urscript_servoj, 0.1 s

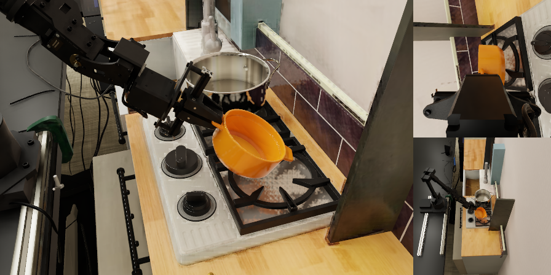R joints -16 -5 54 16 -18 76, 316 -104 103, 81 -31 -50, -48 15 -86, 4. Camera 226 -456 356, 18 77 -62, 97 -26 -4
servoj([-0.2829, -0.0902, 0.9354, 0.2764, -0.3128, 1.3248])
rq_move(235)

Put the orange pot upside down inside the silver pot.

servoj([-0.2846, -0.1635, 0.9082, 0.3179, -0.2756, 1.2894])
rq_move(255)
